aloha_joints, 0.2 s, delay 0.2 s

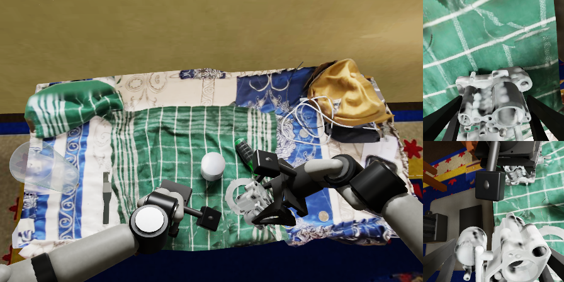R joints -41 64 -46 -107 35 28 -71, 395 -141 184, -23 70 -68, 92 -8 -39, 73. L joints -48 29 -75 -100 -25 42 -68, 407 34 51, -1 0 -100, -93 36 1, 63. Camera 270 -8 881, 35 -7 -93, -6 -100 5
[-0.842, 0.503, -1.304, -1.741, -0.431, 0.733, -1.186, 0.70, -0.723, 1.119, -0.809, -1.872, 0.609, 0.490, -1.245, 0.81]

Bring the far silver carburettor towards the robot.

[-0.842, 0.496, -1.305, -1.739, -0.435, 0.739, -1.180, 1.00, -0.658, 1.129, -0.773, -1.808, 0.746, 0.458, -1.270, 0.62]
